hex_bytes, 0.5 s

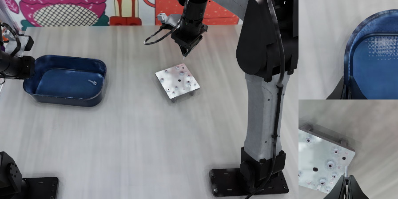R 132 529 516, 1 100 -2, 65 1 76, 6. L -369 585 465, 8 89 46, 100 -5 -8, 4. Camera 636, 2 85 53, 100 -3 0

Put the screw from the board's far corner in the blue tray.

8917357F080E8457C4FFF800800800800800800FDC
